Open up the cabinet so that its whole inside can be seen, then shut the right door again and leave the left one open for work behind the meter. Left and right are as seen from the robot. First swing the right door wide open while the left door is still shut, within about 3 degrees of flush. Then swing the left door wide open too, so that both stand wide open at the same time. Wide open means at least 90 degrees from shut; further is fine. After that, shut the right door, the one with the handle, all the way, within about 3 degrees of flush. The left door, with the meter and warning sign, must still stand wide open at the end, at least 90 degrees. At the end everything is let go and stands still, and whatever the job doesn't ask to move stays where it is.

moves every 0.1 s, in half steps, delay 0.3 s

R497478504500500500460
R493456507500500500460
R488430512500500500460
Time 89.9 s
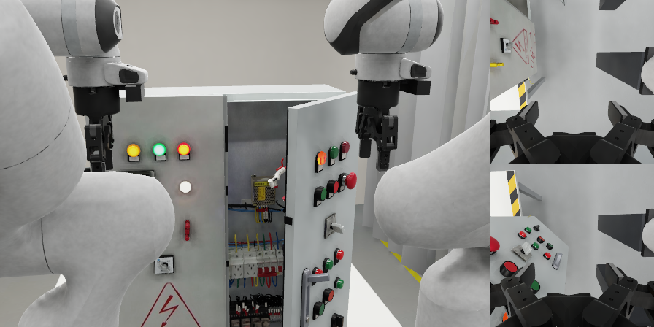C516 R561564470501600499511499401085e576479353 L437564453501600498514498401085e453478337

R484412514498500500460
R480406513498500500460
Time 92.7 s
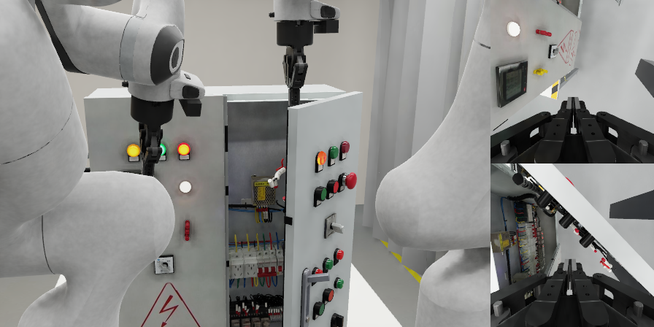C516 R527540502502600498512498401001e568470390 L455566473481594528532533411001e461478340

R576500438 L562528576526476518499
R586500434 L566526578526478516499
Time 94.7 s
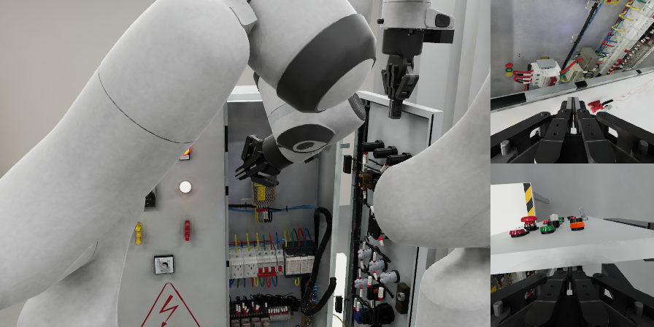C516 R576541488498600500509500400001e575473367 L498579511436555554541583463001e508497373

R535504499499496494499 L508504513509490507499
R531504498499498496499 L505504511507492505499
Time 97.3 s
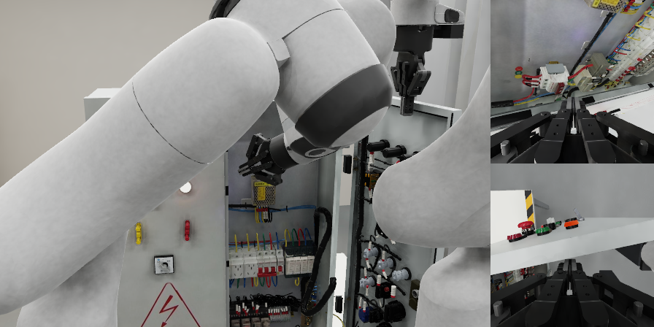C516 R581537488502600500513499401001e574473368 L498579520431550553540587470001e514505380

R549426511497506506499 L453510586499504504499
R570456520497504506499 L443510557501506506499
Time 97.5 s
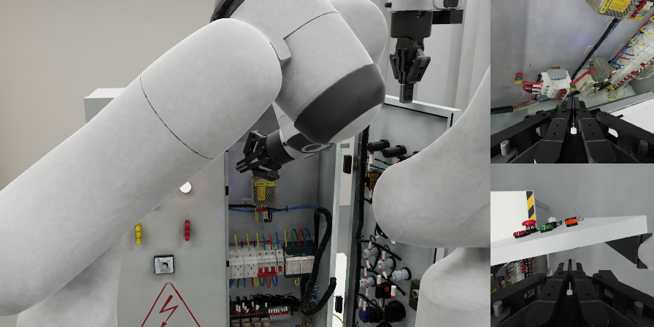C516 R580530488503600500513500401001e574473368 L496579527432552552542586470001e514505386

R585482528495500503499 L437510529501506506499
R587512531494500501499 L453510491499506506499
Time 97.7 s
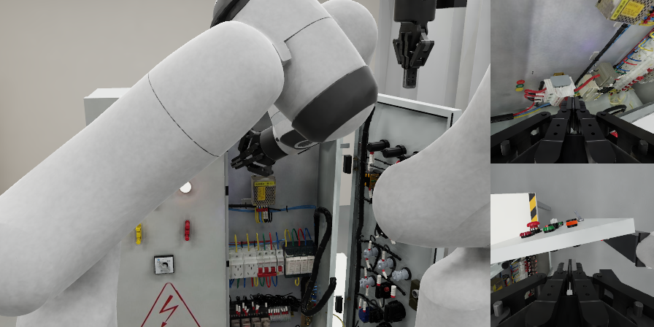C516 R583523488502600502511501401001e574473368 L492579533432552551542585470001e513507391

R582532532494498501499 L465506461499506506499
R564554529 L485504437497508506499
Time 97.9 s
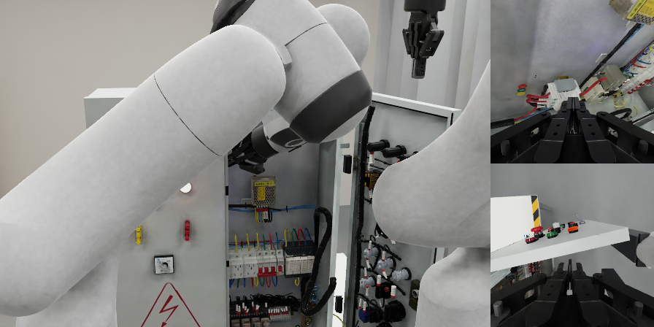C516 R587521489501600502510502401001e574472369 L488579536431552551543585470001e513507394

R549568525 L499502423495508505499
R526576514 L506502414489512505499
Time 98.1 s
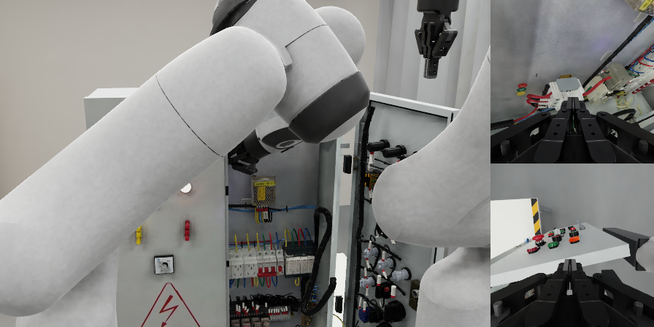C516 R595523491501600501510501400001e575471373 L483580536431552551542586470001e513507394

R508580501 L507502408482512501499
R495570493 L502502399476514501499
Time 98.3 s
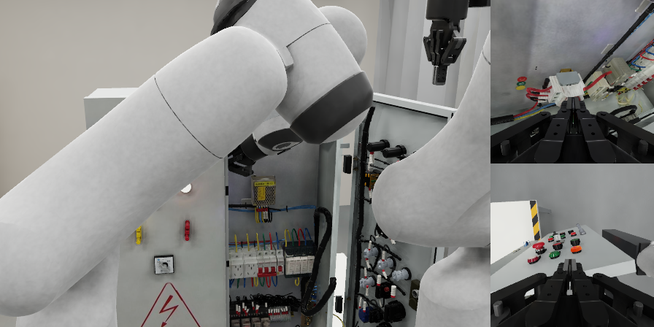C516 R599526493501600500510500401001e575471376 L483579533431551551541586470001e514507391

R490558488 L497502393470512498499
R490538488 L490498387468512495499
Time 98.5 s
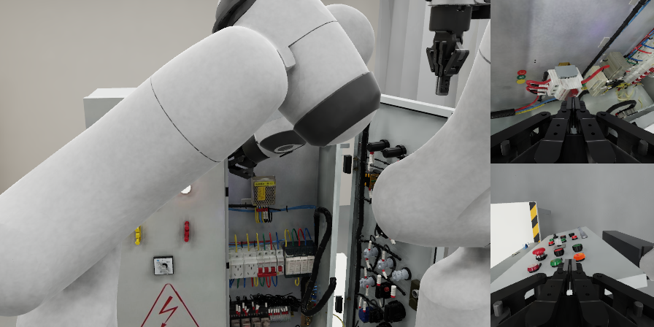C516 R601534495501600499510499401001e576471378 L484579527431550552539587468001e514506385

R492522489 L485494383466510495499
R494508489 L476490383468510495499
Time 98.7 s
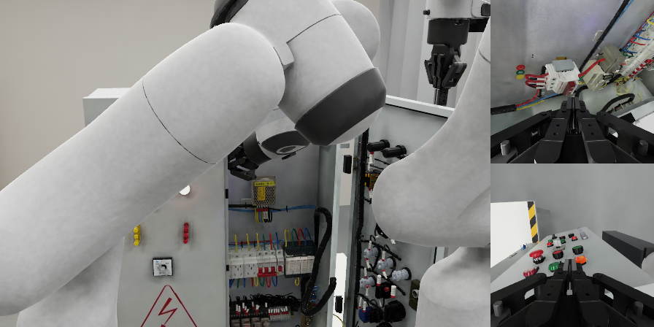C516 R600539495500600499510499401001e576471378 L485578521431552551537585463001e513503380

R495500491 L468484386468510497499
R495496491 L461486391470512498499
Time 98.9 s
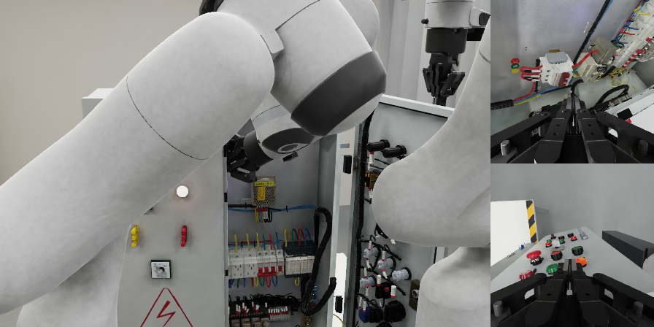C516 R600542495500600498511498401001e576471378 L485578513433555549537583458001e510499374

R495494491 L459496391470512498499
R495494491 L455504392470512498499
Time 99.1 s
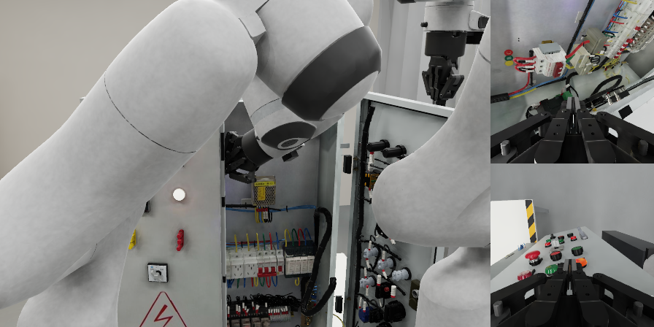C516 R600543495500600498511498401001e576471378 L484576508433558547537581454001e507496370

R495494491 L451506394470512500499
R495494491 L446506399470514500499
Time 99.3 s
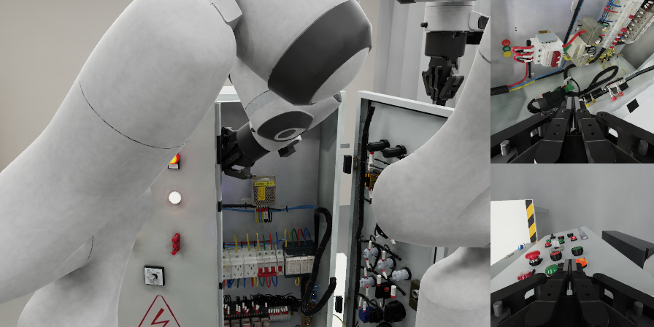C516 R600543495500600498511498401001e576471378 L481573499435561545537577448001e501491363

R493496491 L441504403470514500499
R495498493 L436500408472512500499
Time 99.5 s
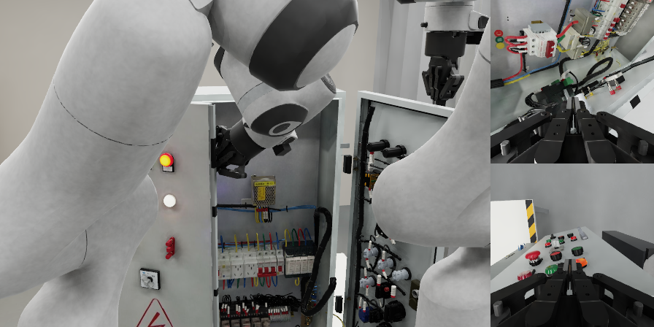C516 R600543495500600499511498401001e576471378 L479572494436563543537575445001e497489359

R494500497 L432500409472512500499
L430498413472510500499
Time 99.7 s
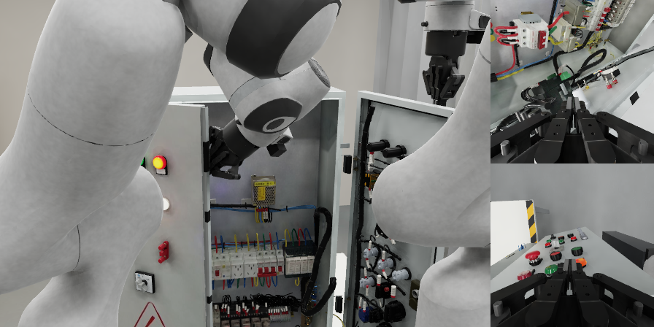C516 R600542494501600499511499401001e576471377 L475571486437567540535570438002e491486352

L429494415473512502499
L425488416477512505499
